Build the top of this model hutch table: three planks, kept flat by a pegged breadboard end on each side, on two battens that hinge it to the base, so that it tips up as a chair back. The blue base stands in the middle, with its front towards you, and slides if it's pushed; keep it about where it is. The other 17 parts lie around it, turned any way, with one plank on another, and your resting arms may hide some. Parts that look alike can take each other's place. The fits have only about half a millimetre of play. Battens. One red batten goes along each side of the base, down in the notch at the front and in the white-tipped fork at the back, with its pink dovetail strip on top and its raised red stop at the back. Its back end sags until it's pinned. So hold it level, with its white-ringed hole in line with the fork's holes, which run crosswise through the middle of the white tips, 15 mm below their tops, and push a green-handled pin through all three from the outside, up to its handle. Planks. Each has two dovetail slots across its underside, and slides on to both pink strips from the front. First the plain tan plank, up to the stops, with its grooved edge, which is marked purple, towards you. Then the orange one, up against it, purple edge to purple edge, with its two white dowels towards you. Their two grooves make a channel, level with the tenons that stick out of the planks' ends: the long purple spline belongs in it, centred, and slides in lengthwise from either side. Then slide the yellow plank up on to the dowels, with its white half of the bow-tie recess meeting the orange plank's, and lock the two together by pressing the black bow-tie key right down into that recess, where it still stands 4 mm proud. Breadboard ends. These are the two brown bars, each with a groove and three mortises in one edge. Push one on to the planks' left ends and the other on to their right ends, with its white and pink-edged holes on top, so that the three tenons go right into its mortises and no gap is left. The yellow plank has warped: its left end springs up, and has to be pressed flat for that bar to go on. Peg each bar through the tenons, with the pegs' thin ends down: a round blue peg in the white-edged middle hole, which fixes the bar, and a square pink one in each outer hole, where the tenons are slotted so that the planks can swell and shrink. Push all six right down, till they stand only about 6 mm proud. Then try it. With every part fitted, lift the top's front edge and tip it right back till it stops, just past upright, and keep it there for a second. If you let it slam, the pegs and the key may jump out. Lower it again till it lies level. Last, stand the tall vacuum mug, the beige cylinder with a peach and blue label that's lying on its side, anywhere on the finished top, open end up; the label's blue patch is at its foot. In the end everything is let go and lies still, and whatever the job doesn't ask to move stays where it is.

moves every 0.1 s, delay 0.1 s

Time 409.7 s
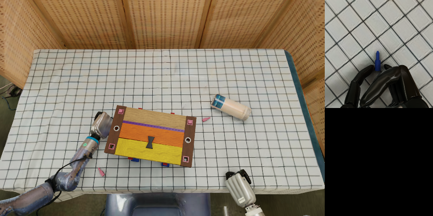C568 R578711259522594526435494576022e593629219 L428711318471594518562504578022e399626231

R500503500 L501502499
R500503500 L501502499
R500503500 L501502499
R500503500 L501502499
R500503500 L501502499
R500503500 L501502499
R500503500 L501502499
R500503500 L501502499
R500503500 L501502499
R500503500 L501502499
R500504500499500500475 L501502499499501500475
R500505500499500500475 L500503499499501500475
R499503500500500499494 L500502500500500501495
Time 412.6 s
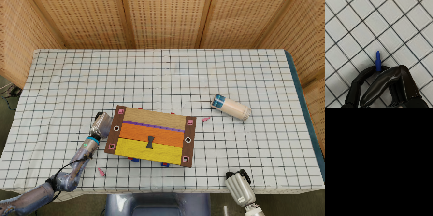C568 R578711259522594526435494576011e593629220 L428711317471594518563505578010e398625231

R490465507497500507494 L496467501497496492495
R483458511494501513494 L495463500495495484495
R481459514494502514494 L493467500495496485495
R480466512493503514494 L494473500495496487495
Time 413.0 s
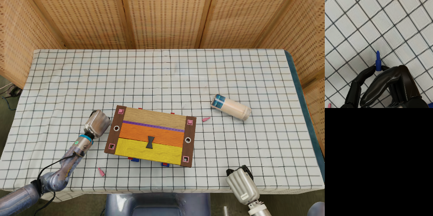C568 R572696262509598518437491578011e597616229 L427700315487599508559501581010e389617228

R484475509494502510494 L496480501497497491495
R484476509494501511494 L497480501497497490495
R482474510493502513494 L498478499495496486495
R487479510495501509494 L496481502498498491495
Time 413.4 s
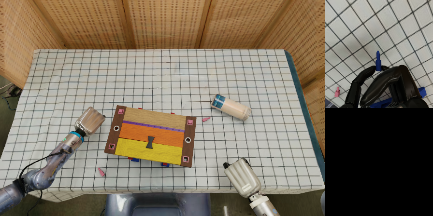C568 R565686266492599508442489581011e597604237 L427694312506600499554498584010e384611225

R485480510494502510494 L497481501498498491495
R482477511492503513494 L501479498495496487495e492486494
R488482510496501508494 L498483502498497492495e494488498
R487483510496501509494 L501482502498498492495
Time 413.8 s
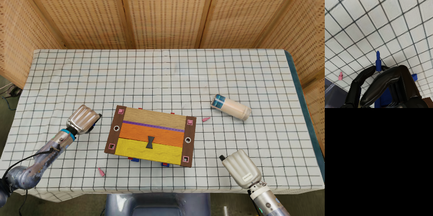C568 R559679270479598500446488583011e595593243 L427689311520598493550496587010e382607222

R480480511492503514494 L505479499495497487495
R478477516492503515494 L506474500495496485495
R478479516492502515494e491467505 L508475500496497486495
R478482516492502515494e492472503 L513475500496498486495
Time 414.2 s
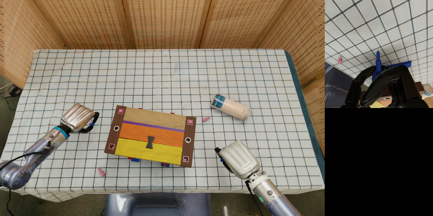C568 R550671274456589489453488587011e591581246 L430682308545588485541494591010e380599223

R478483516492502515494 L515475500496498486495
R478486515492502515494 L519475499495497485495
R479488516493502514494 L521476497495497484495
R478491516493503514494 L523476497495497484495
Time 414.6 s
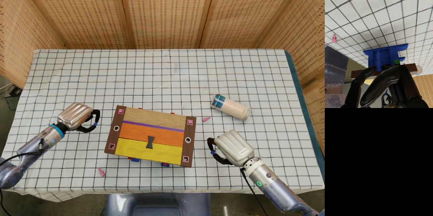C568 R540665280436574480459490591011e588574248 L437674306566573481533495594010e379592226

R477492515492503515494 L524476497495497484495
R477495515492502516494 L527476497495496483495
R478497514493502514494 L527478496495496484495
R487498509496501508494 L519483499497498490495
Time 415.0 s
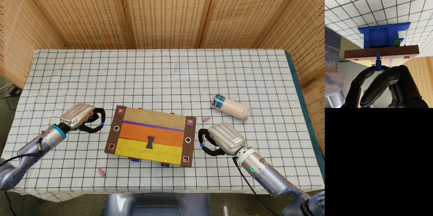C568 R532663285422557475465492593011e585573250 L446667304580556479527497596010e379590227

R489499508497501507494 L516487499498499492495
R488499508496501509494 L517487499498498491495
R487499508496501508494 L518487499498498491495
R490499506497500506494 L515489500498499492495
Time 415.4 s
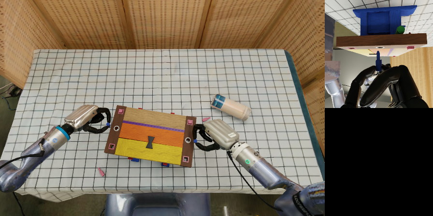C568 R527663288414544473468495595011e584576252 L453663302588542480523500597010e379591226

R493499504498500504494 L510491501500500495495
R495502504499500503494 L507497502501500497495
R494503504499501504494 L506500501
R495504504499501504494 L505503501501500498495
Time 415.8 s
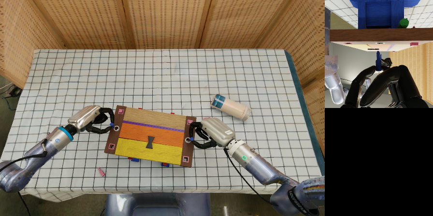C568 R524663289412539473469496595011e583578253 L455663302591537479522501598010e380593226

R495503504498501504494 L504502502501500497495
R495503504498500504494 L504503502501500497495
R496503503 L505500502
R497501502 L504498502
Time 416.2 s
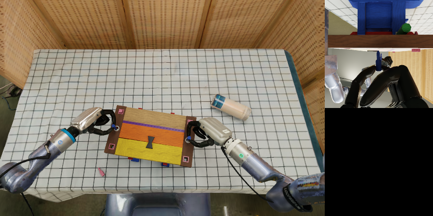C568 R522665291410534472470497595011e583580253 L456666302592534480521501598010e380596227

R498500501 L503495503
L502495503
L502495503
L502495503
L502496502
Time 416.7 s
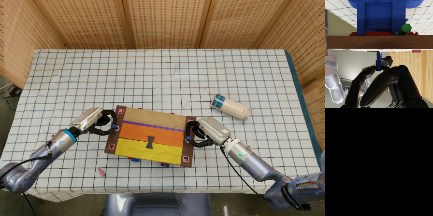C568 R522665291410534472469497595011e582581254 L457666302592534480521500598010e380596227

L501497502
L501498501
hold
hold
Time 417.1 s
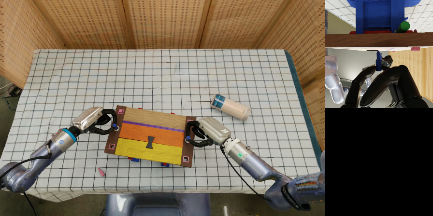C568 R522665291410533472469497595011e582581254 L457665302592534480521500598010e380597227

hold
R503502500500502499494 L498502500500500499495
R506505501500503498494 L496504500500500498495
R504509500 L497510500
R502510499 L499512499
R501509499 L501511499
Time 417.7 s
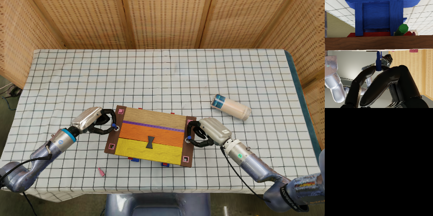C568 R523667291410535474472498596011e583582254 L456667303593532480521499598010e381597228

R501505500 L500507499
R501505500 L500506499
R501507500 L500508499
R501508500 L500510499
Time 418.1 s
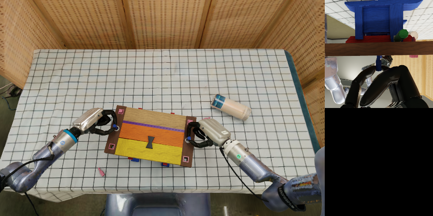C568 R523670291410535474472498596011e583585254 L456670303593532480521499598010e382599228

R501507500 L500509499
R501504500 L500505499
R501502499 L500503499
hold
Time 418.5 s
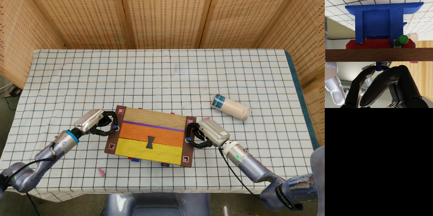C568 R523672291410535474472497596011e583587254 L456671303593532480521499598010e382601229

L500502499
L500502498
L500501498
L500501499
hold
R500500500500500500518 L500501500500500500518
R500500500500500500518 L500501500500500500518
R500500500500500500508 L500500500500500500510
hold
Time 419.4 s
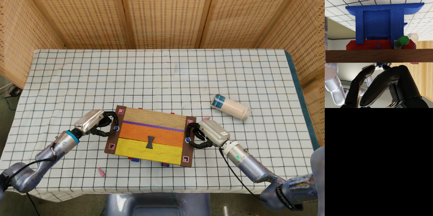C568 R523672291410535474472498596016e583587254 L456672302593532480522499598016e382601229

R499493500 L500493500
R498487500501499500500 L501487500
R499490501 L500489501
R500496500 L499496501
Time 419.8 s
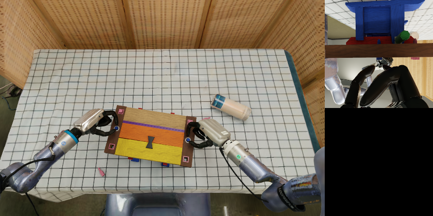C568 R523669291410535474471497596017e583585254 L457668302593532480522499598017e382599228

hold
hold
hold
R495500501499500500487 L501500503500500500487
R491501504499500500487 L503501504500500500487
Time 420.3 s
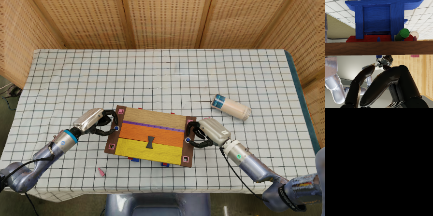C568 R523669291410535474471497596016e583585254 L456669302593532480521499598016e381599228

R493501504500500500495 L504500503
R497504501 L503503501500500500505
R501506501 L501506501
R502506501 L501508500
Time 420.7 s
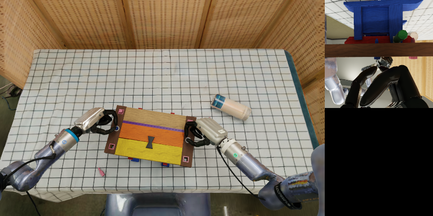C568 R521670292410535474471497596006e581585255 L457670303593532480521499598005e382600229

R501503501 L501506499
R500503501 L501504499
R499505501 L501504500
R499506500 L501505500
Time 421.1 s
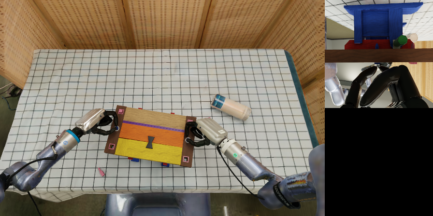C568 R521672292410535474471497596006e581587255 L457672303593532480521499598005e383602229

R500505500 L502505500
R500503501 L502503500
L501503499
L501502499
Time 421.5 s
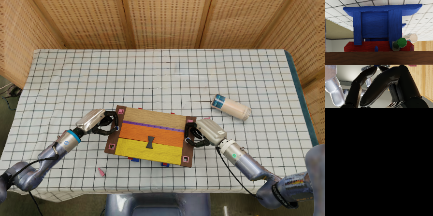C568 R521673292410535474471497596006e581589255 L457673304593532480521499598005e383602230

L501502499
L501502499
L501502499
L501502499
L501502499
L501502499
L501502499
L501502499
L501502499
L501502499
R502490501500500499522 L502490498500501501540
R503480501501500498522 L504479497501501501540
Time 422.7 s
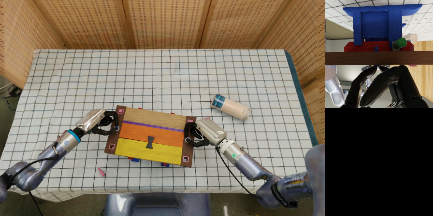C568 R521673292410535474471497596008e581588255 L457672303593532480521499598012e383602229

R514480507504500492512 L510475490505500505540
R513492505502500493500 L508484491505499505540
R519495508503500491500 L515483485503498501536
R513497504502499493500 L509489490504499503520
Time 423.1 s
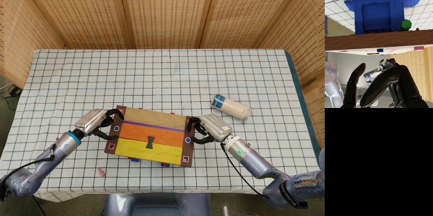C568 R525667294413544475471496596018e581580254 L460666300589542482523494597068e380601223

R510496505502500495500 L511488491501499499508e499493502
R516499506503500491500 L513492486507499507500e501491510
R526498512505500486500 L522491477511499511500
R520497510504500490500 L520492481506499505500
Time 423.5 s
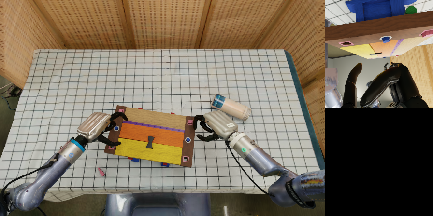C568 R533666298421557478470495595018e581574253 L466662293583555488523486596078e380601224

R518500509504500489500 L519499482506499505500
R522503511505500485500 L521507479510499511500
R516501509503500490500 L520504481506500505500
R513503508503500491500 L518508483506499504500
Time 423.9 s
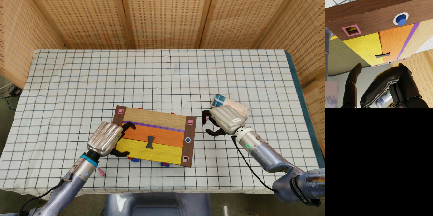C568 R539667302430569481469494595018e579571253 L472664287577564494525479594078e384608226

R516506511505499487500 L517517482510499510500
R513506510504500489500 L520517480507499507500
R512509511504500488500 L511514491503499502500
R513514513506500484500 L503514498
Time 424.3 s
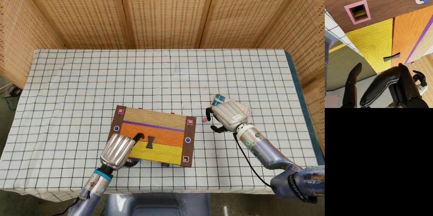C568 R545670306444582486467494594018e576571255 L479670280569572502527471592078e390621224

R511518515507500483500 L499511501
R508520515506500484500 L501507502
R505523516506500483500 L501503505
R501526516507499483500 L500501507
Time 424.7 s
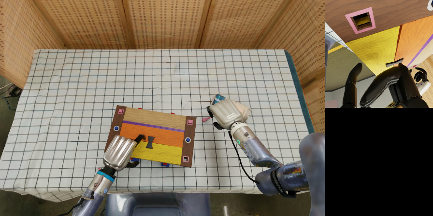C568 R549677312465593493465494593018e570577259 L479673281569572502527472592078e391623223

R496529515506499484500e479535511 L500499509
R496531516507500484500 L500499509
R496518510504500492500 L501499506
R495516508503500493500 L500499505
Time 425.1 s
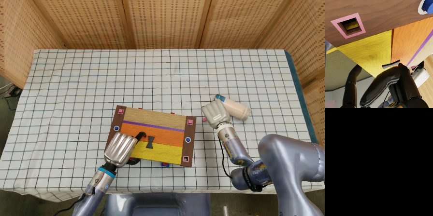C568 R548690317487599501462494592018e561592263 L479673283569572501527472592079e392623225

R498517511504500491500 L500499505
R494520508504499492500 L499499505
R497514508504500493500 L499499504
R498512505502500496500 L499499504
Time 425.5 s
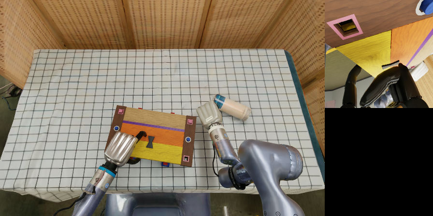C568 R548696320499600506461494592018e556599264 L479673284569572501527472592079e392623225

R499509503501500498500 L499499504
R501508502501500498500 L499499504
R501508501 L499499504
R501507501500500498500 L499499504
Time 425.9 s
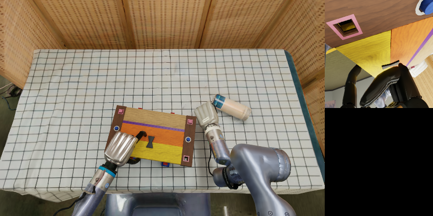C568 R547701322502600508461493592018e554605263 L479673284569572501528472592079e392623225

R501507501500500497500 L499499504
R501507501 L499499504
R501504501 L499499504
R502501501 L499499504
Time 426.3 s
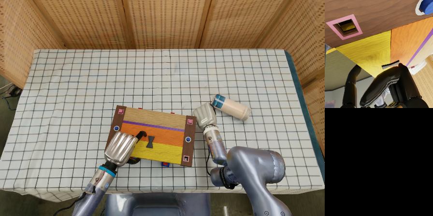C568 R547703322504600508461494592018e553607262 L479673284569572501528472592080e392623225

L499499504
L499499504
L499499504
L499499504
L499499504
L499499504
L499499504
L499499504
L499499504
L499499504
L499499504
L499499504
L499497499
L499495494
L499496494
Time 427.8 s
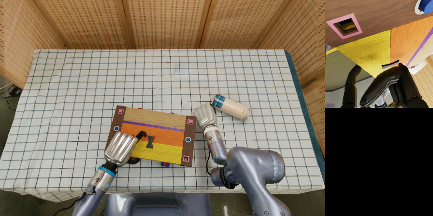C568 R547703322504600508461494592019e553607262 L479673283569572502528472592080e392623225

L499488497
L498478501
L499482503
L499493502
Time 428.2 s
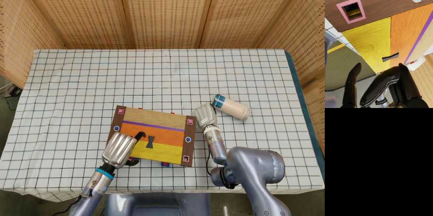C568 R547703322504600508461494592019e553607262 L479667282569572502527471592080e391621225

hold
hold
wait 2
L492495499500501501460
L485491498501501503460
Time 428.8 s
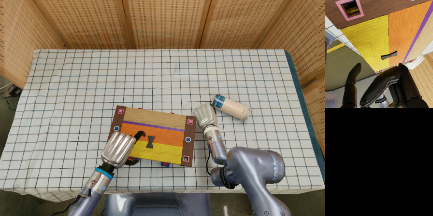C568 R547703322504600508461494592019e553607262 L479667282569572502528472592071e390620225

L474495497502502506469
L467501495502503508490
L465505495502503509500
L466505494503503509500
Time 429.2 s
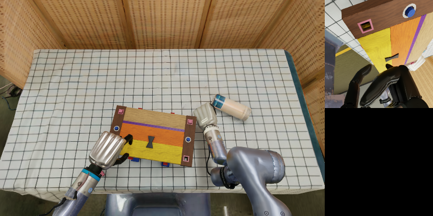C568 R547703322504600508461494592019e553607262 L469665281564577502533471590030e383610222

L464506494503503510500
L461507494502503511500
L475505496501502507500
L475506496502502508500
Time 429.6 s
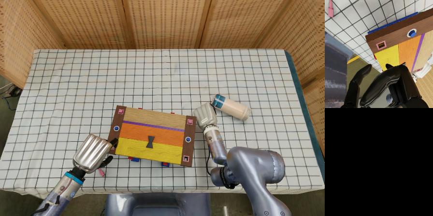C568 R547703322504600508461494592019e553607262 L454667279553585502540473588030e378599217

L470507493503503509500
L461509493503503511500
L475506495501502508500e498484499
L476508495502503509500e499487500
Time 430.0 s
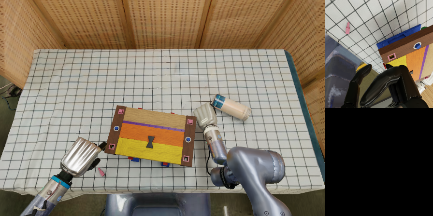C568 R547703322504600508461494592019e553607262 L444668277544590503546474585030e376592215

L472509493504505511500
L469511493503504512500
L472513491503504514500
L473516490505505516500
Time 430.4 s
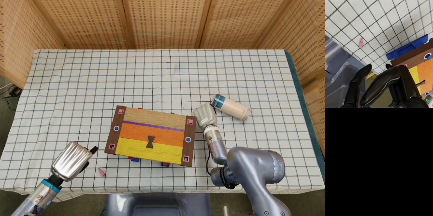C568 R547703322504600508461494592019e553607262 L433672274528596506556479580030e375589213

L479520488505506516500
L487522488505506516500
L497524487505506516500
L504526486504505515500
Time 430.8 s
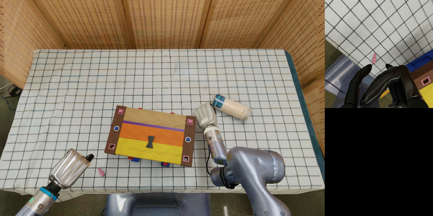C568 R547703322504600508461494592019e553607262 L427679270506599512566487574030e375592211

L513529486503505514500
L517531487503505515500
L519530488502505512500
L518526490502503508500
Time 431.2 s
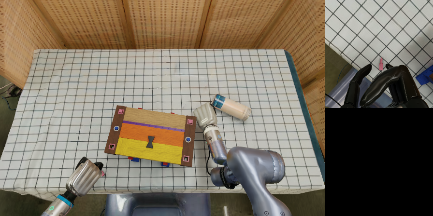C568 R547703322504600508461494592019e553607262 L430690266484597519574499568030e377604207

L514521492502502506500
L512517493501502505500
L507510495500502503500
L504509497
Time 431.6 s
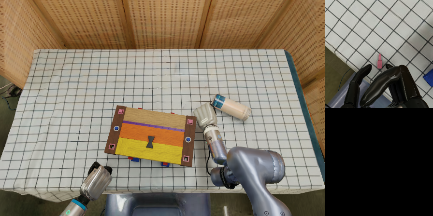C568 R547703322504600508461494592019e553607262 L435697264476594523576504565030e381614204

L501510498
L502510499
L502509499
L502508499501500501500
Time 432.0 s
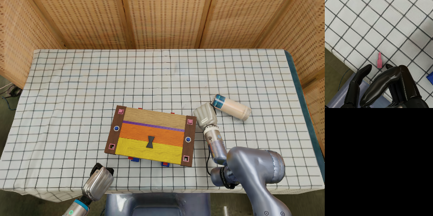C568 R547703322504600508461494592019e553607262 L436701263476594522576504565030e383617204

L501508499
L501508499
L501505499
L501501499
